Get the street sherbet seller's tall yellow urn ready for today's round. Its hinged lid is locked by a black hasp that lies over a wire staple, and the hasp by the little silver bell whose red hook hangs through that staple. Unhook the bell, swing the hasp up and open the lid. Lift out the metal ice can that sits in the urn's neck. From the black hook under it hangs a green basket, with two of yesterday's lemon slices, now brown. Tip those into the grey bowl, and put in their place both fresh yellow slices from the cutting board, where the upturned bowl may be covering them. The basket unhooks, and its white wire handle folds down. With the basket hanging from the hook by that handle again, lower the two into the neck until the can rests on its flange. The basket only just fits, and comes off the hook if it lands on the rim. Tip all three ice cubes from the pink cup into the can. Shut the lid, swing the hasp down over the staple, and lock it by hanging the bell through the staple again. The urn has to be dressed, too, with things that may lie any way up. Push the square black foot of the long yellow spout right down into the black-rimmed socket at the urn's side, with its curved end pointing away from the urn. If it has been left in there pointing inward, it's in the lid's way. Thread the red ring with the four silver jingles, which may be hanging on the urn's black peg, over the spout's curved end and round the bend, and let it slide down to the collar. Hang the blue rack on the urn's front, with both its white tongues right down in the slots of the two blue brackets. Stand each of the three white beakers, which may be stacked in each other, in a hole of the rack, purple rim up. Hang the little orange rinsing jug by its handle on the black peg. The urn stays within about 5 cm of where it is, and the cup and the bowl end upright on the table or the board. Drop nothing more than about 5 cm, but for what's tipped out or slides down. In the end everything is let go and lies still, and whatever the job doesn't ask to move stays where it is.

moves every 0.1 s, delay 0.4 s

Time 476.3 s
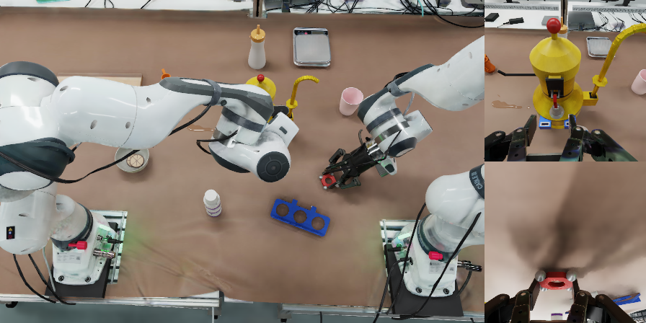C564 R569784371436574479530500405046e636626355 L513732393497570571600501504046e412625329

R509470515521490510490
R506475517522490512490
R503477519521491514490
R500477522520492516490
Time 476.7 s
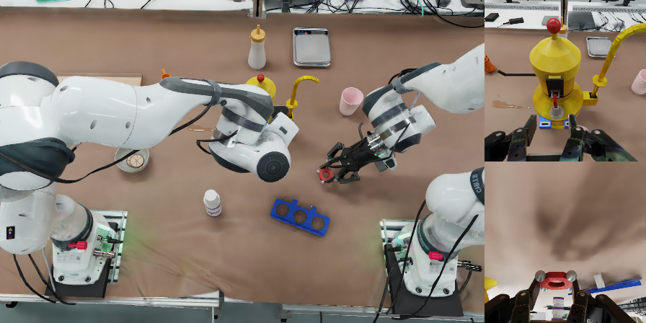C564 R566774373430569480533506406046e633622346 L513732393497570571600501504046e412625329

R499477523520493517490
R497476525521493517490
R495476526521493517490
R493476527521492517490
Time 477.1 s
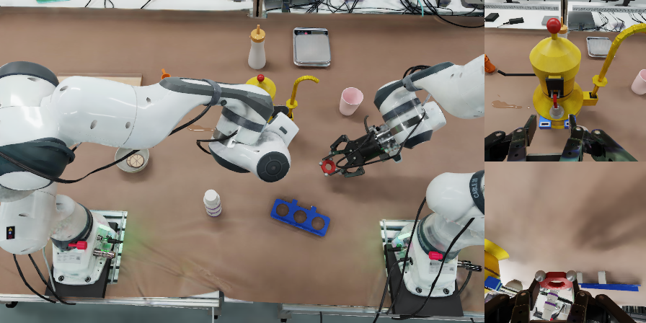C564 R567767377424563484542529414046e630619337 L513732393497570571600501504046e412625329

R492476527520492517490
R492477527519491518490
R493479526519490518490
R493480526519490518490
